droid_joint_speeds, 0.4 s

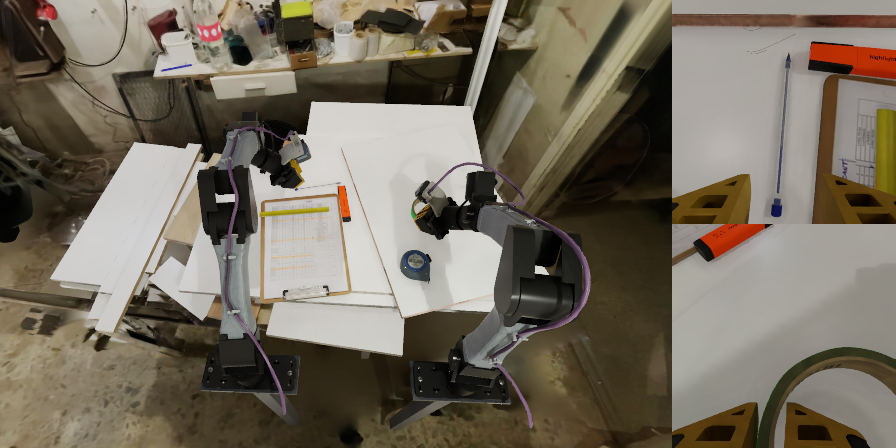R joints -5 95 54 -17 -39 -50, 379 -161 86, 45 59 -67, 82 -57 5, 9. L joints 5 140 122 -62 43 75, 517 166 77, 20 -66 -72, -96 -28 0, 32. Camera -162 37 849, 56 2 -83, 4 -100 0

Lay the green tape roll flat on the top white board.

[-0.01, 0.06, -0.07, 0.14, 0.00, 0.02, 1.00, 0.00, -0.01, -0.03, 0.01, 0.00, 0.02, 0.65]
